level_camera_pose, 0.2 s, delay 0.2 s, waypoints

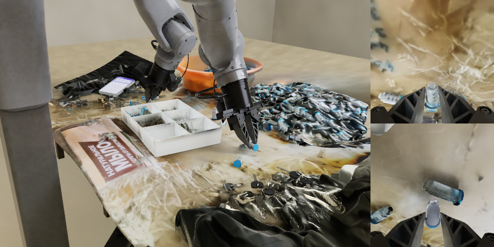R 161 370 792, 31 87 -39, 78 0 63, 16. L -123 371 1144, -38 87 32, -66 -1 -75, 15. Camera 396, 0 37 93, 100 0 0
R540592448531587461578500563016 L469593536462587532434499425015

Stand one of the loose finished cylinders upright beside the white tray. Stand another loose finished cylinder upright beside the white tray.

R538582460507599490582500557012 L487583533493600506431500428010
